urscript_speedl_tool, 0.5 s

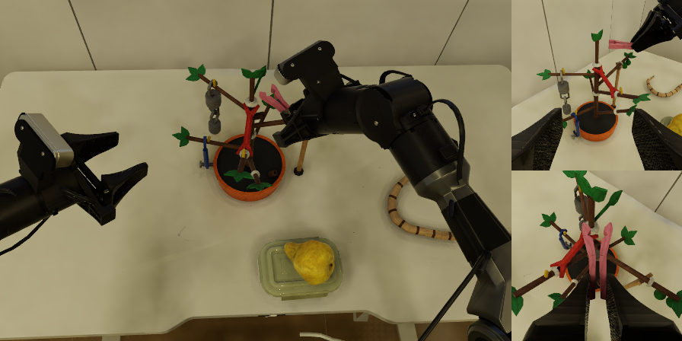R 72 564 425, -40 76 52, 77 -2 63, 13. L -159 536 330, 70 31 65, 68 -1 -73, 60. Camera 855, 2 86 50, 100 -3 0

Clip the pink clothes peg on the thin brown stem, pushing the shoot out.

speedl(in_tool([0.028, -0.007, 0.033, -0.03, -0.03, -0.07]), a=5) # right
rq_move(237) # right
speedl(in_tool([0.000, 0.000, 0.000, 0.00, 0.00, 0.00]), a=5) # left
rq_move(102) # left
